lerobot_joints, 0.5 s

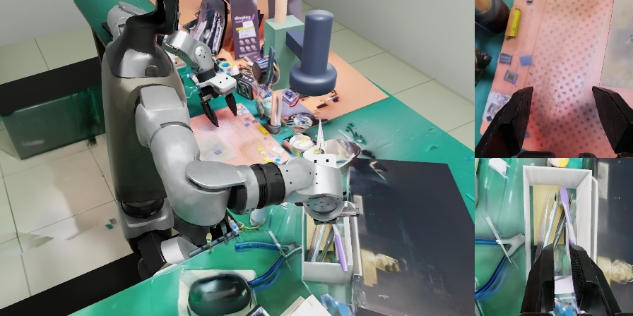R joints -1 -94 6 -10 37 20 50, 246 -261 103, 32 33 -89, 89 -42 17, 13. L joints 3 84 -16 -30 -33 29 -34, 195 176 33, 25 -44 -86, -92 -38 -7, 56. Camera -66 -723 731, 23 71 -67, 95 -32 -2
{"right_j1.pos": -1.5, "right_j2.pos": -93.5, "right_j3.pos": 5.9, "right_j4.pos": -9.8, "right_j5.pos": 37.0, "right_j6.pos": 19.7, "right_j7.pos": 50.1, "right_grip.pos": 16, "left_j1.pos": 2.9, "left_j2.pos": 84.2, "left_j3.pos": -15.7, "left_j4.pos": -30.4, "left_j5.pos": -32.6, "left_j6.pos": 28.7, "left_j7.pos": -33.9, "left_grip.pos": 68}

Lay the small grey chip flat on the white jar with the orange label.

{"right_j1.pos": -1.5, "right_j2.pos": -93.5, "right_j3.pos": 5.9, "right_j4.pos": -9.8, "right_j5.pos": 37.0, "right_j6.pos": 19.7, "right_j7.pos": 50.1, "right_grip.pos": 15, "left_j1.pos": -2.6, "left_j2.pos": 85.0, "left_j3.pos": -33.9, "left_j4.pos": -44.6, "left_j5.pos": -38.2, "left_j6.pos": 24.8, "left_j7.pos": -18.7, "left_grip.pos": 69}
